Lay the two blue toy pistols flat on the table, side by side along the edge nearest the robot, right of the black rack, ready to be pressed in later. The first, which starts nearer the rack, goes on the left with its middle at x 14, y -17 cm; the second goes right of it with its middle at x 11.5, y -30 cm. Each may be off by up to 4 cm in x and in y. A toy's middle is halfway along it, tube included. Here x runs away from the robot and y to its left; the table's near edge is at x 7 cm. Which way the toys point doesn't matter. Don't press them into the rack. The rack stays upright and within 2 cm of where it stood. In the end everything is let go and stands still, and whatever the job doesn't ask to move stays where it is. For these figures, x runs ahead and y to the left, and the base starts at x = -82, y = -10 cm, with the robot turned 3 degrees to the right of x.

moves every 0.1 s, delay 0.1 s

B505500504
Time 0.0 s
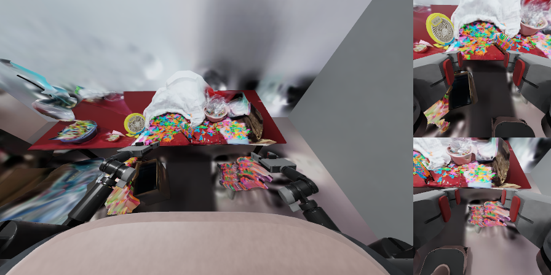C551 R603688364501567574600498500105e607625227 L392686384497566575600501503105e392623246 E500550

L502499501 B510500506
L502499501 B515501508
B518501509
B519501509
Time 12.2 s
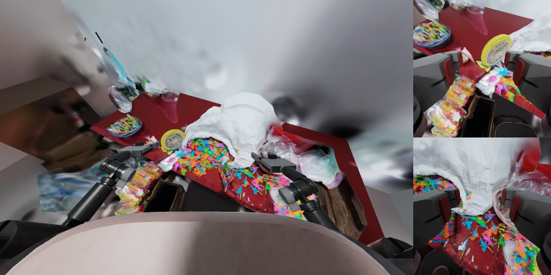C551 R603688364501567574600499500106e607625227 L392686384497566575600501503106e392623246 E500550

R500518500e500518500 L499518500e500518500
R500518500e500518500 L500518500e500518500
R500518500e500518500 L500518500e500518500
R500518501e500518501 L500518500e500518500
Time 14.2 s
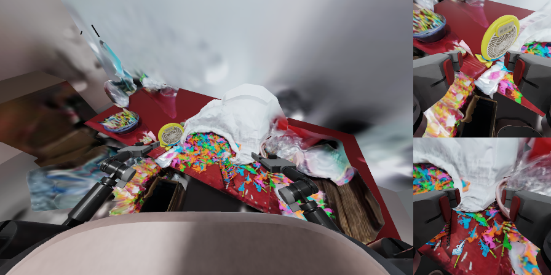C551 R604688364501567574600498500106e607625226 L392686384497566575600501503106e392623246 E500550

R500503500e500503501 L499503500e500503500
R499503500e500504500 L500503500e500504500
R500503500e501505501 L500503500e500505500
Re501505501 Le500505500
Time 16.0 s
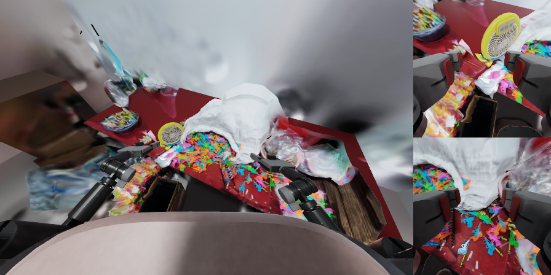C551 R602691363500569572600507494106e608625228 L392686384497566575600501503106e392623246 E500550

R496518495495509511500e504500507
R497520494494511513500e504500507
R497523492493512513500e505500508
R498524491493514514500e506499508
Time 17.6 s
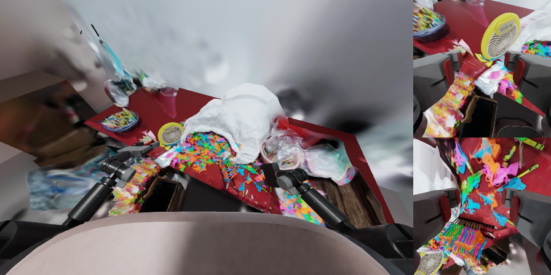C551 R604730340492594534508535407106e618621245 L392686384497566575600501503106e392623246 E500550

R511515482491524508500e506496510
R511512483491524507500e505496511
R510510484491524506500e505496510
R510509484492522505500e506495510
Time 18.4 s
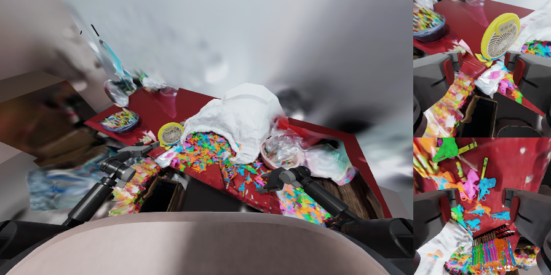C551 R612739326491598516441507420106e622618252 L392686384497566575600501503106e392623246 E500550

R506503491495513502500e503497506
R505502493496510502500e502498505
R503502496498507501500e502499502
R502501498499504500500e501500501
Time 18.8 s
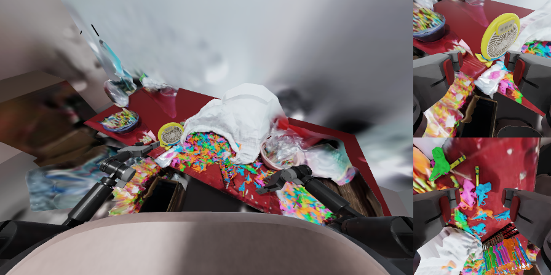C551 R614740322490599511427500431106e623617254 L392686384497566575600501503106e392623246 E500550

R501501499e500500501
hold
hold
hold
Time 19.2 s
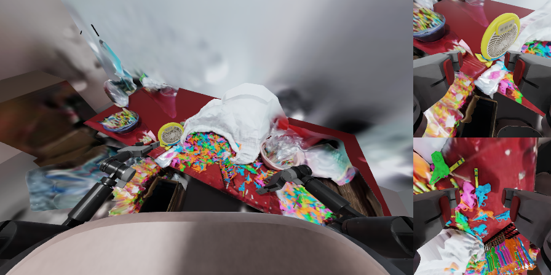C551 R614741322490599511426500433106e624617253 L392686384497566575600501503106e392623246 E500550

hold
R504501498502500502460
R508502495503500504460
R513505491505501505469
R515507491507501505465
R516508489506500505500
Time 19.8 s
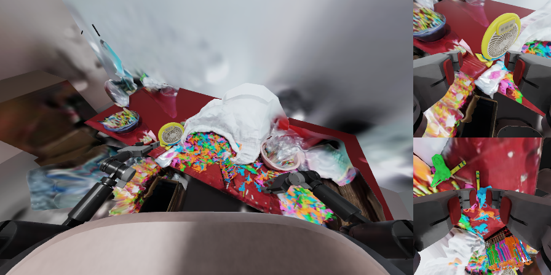C551 R618742320484597517425499434031e628616248 L392686384497566575600501503106e392623246 E500550

R515508490506500506500
R512509493504501504500
R509509494502501502500
R503509497
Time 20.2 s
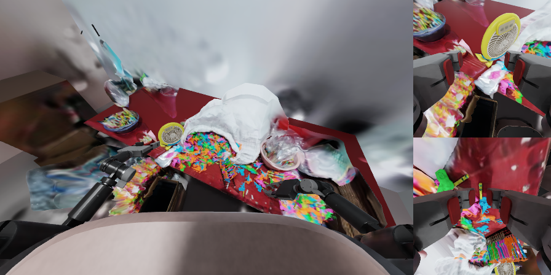C551 R623745317478594524425499434033e633615242 L392686384497566575600501503106e392623246 E500550

R502509498
R501507500
R500507500
R500505500
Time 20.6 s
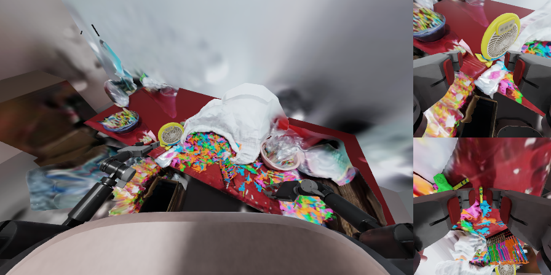C551 R624748316477594525425499434033e632615243 L392686384497566575600501503106e392623246 E500550

R500503500
R500503500501500500492
R500503500501500500489
R500502500500500500488
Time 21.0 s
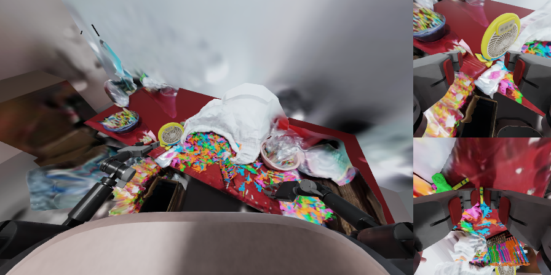C551 R624750316477594526425500434020e632615244 L392686384497566575600501503106e392623246 E500550

R500501500500500500492
hold
hold
hold
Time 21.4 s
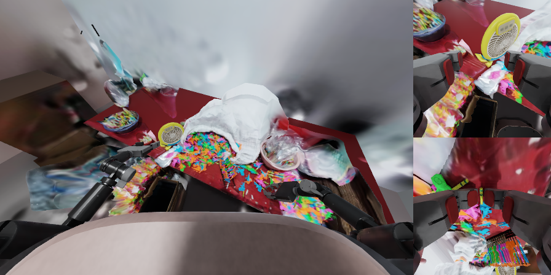C551 R624750316477594526425500434012e632615245 L392686384497566575600501503106e392623246 E500550

hold
hold
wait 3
R499500493
R497499486
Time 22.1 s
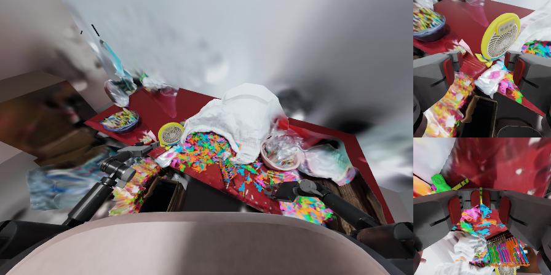C551 R623750316477594526425500434011e632615243 L392686384497566575600501503106e392623246 E500550

R496500473
R496501463
R501501456
R506501453
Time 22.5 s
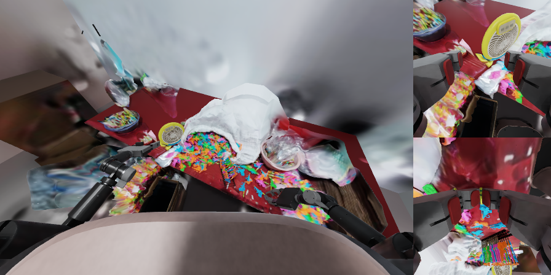C551 R622750304477594526425500434011e632616230 L392686384497566575600501503106e392623246 E500550

R508501457
R508501461
R507500473
R504500482
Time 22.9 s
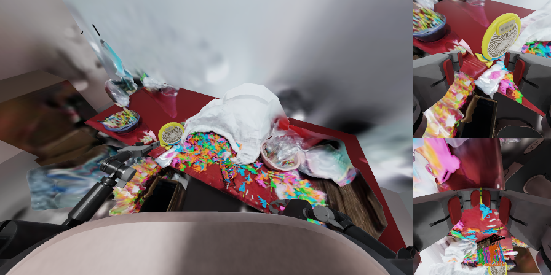C551 R625750287477594526425500434011e634613217 L392686384497566575600501503106e392623246 E500550

R502499492500500500523
R501498497499500500523
R501498500500500500508
R500500501
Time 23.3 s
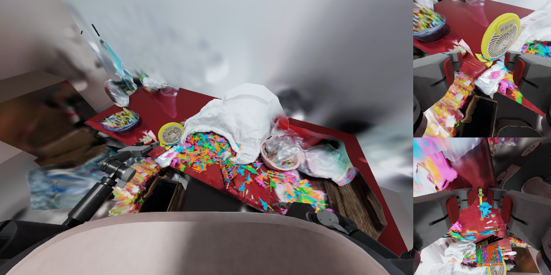C551 R626749284477594526425499434032e634612214 L392686384497566575600501503106e392623246 E500550

hold
hold
hold
hold
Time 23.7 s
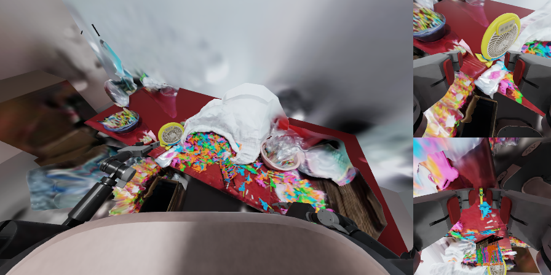C551 R626749284477594526425500434032e634612214 L392686384497566575600501503106e392623246 E500550

hold
hold
hold
hold
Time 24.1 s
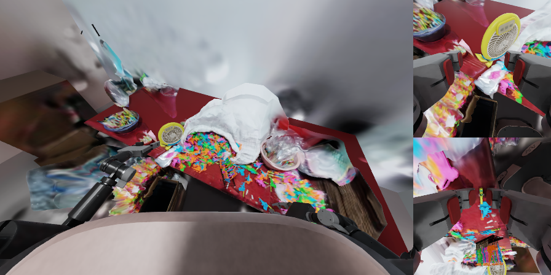C551 R626749284477594526425500434032e635612214 L392686384497566575600501503106e392623246 E500550

hold
R500491500499501500540
R500482500499502500540
R487477509496512500520
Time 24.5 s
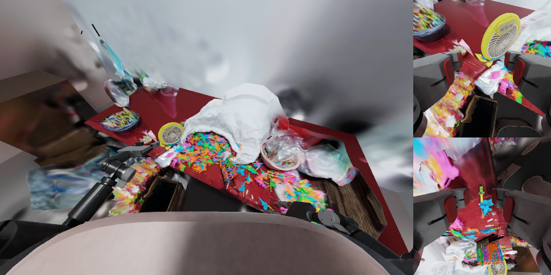C551 R626748284477594526424499435060e635612213 L392686384497566575600501503106e392623246 E500550

R473475517493522500507
R459479529493526499500
R451487535493529499500
R446495535494530499500
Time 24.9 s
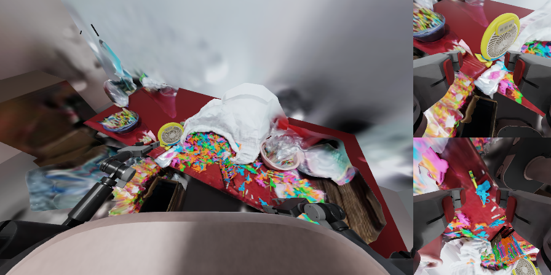C551 R614738291487597521407495464080e617619213 L392686384497566575600501503106e392623246 E500550

R445498538495530499500
R445504535495528499500
R449509533496526498500
R457509527498521498500
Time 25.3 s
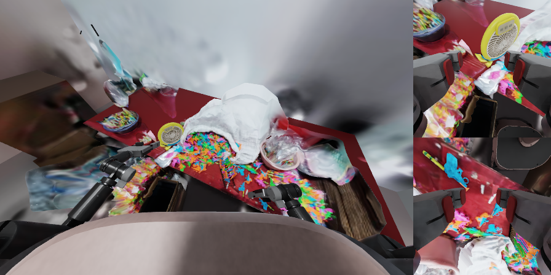C551 R593739305498599516400497509080e589625230 L392686384497566575600501503106e392623246 E500550

R466507522498517499500e483495531
R477505515498512499500e498498523
R488502510500507499500
R494501504500503499500
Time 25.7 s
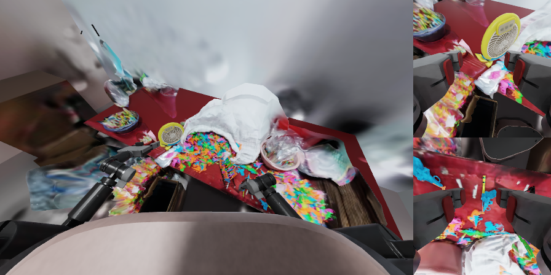C551 R580742314503599513405499532080e581622242 L392686384497566575600501503106e392623246 E500550

R498501501
hold
hold
hold
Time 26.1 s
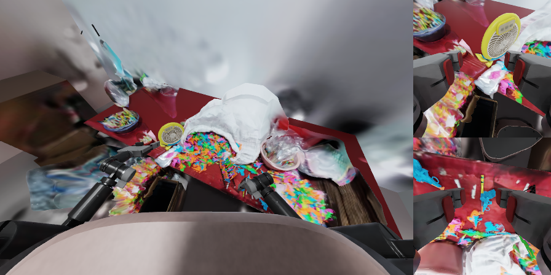C551 R580742314504599513406500534080e580622242 L392686384497566575600501503106e392623246 E500550

R498501497504501499460
R497503494508501498460
R495507489509501497495
R495508489510501496491e510505465
R495509490508500497500e516505474
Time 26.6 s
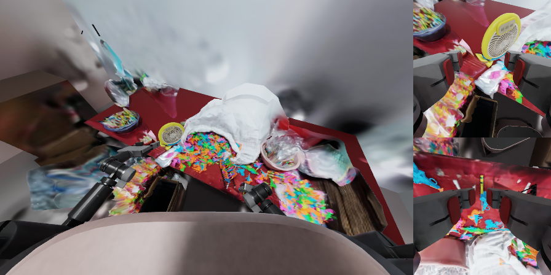C551 R578743312508597525407499536031e579623232 L392686384497566575600501503106e392623246 E500550

R498510491505499497500
R500509495503500498500
R499509497
R500508499e511503505
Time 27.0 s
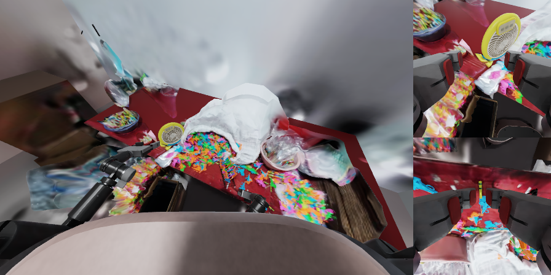C551 R577747310511594532407499536031e582624225 L392686384497566575600501503106e392623246 E500550

R500507500e513504507
R501505501
R501504500
R500503500500500500491
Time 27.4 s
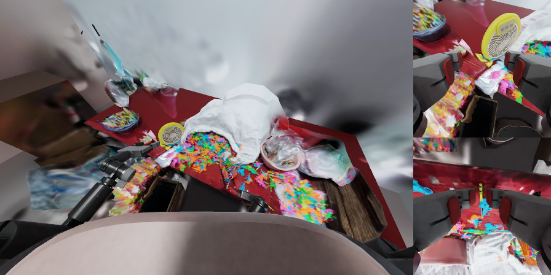C551 R577749310511594532407499536032e586625227 L392686384497566575600501503106e392623246 E500550

R500502500500500500488
R500501500500500500488
R500501500500500500492e507502503
Re507502503
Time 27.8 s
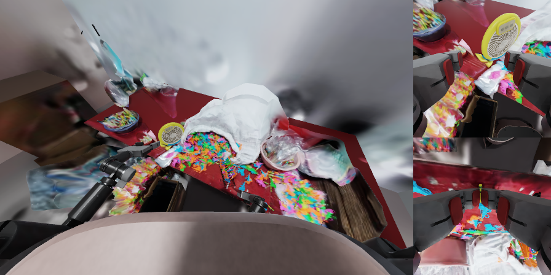C551 R577750310511594532407499536012e586625227 L392686384497566575600501503106e392623246 E500550

hold
hold
hold
hold
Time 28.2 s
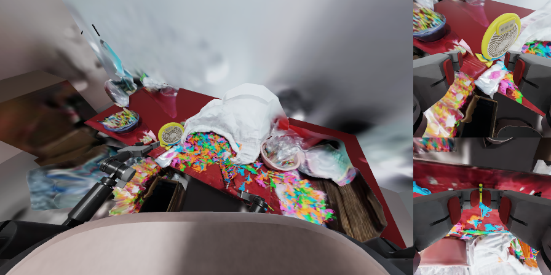C551 R577750310511594532407499536011e587625228 L392686384497566575600501503106e392623246 E500550

hold
hold
hold
R497500494
R494500489
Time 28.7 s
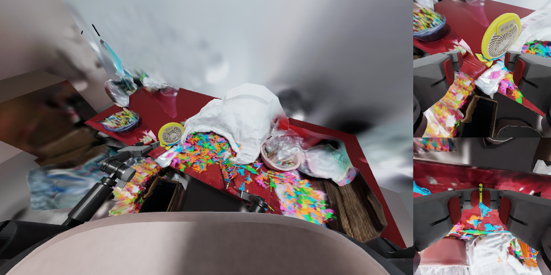C551 R577750310511594532407499536011e588625227 L392686384497566575600501503106e392623246 E500550

R505501482
R517501478
R526501481
R529501486
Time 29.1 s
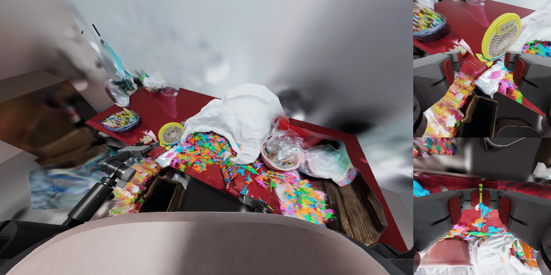C551 R581750302511594532407499536011e590625221 L392686384497566575600501503106e392623246 E500550

R523500491
R515500494
R506499498500500500523
R502497499500500500523
